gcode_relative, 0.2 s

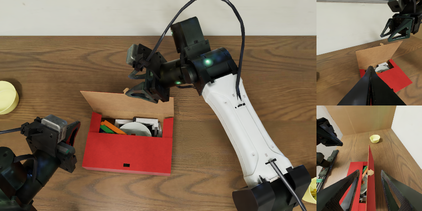R 425 69 264, -1 86 -51, 99 -6 -12, 48. L 317 194 264, 85 -39 -36, -41 -91 3, 0. Camera 151 3 818, 37 0 -93, 1 -100 0

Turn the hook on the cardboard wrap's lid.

T1 G91 G1 X-0.5 Y4.5 Z-5.1 A0.1 B1.3 C0.3 S56.2
T2 G91 G1 X-1.7 Y0.7 Z0.5 A0.1 B0.1 C-0.7 S0.0
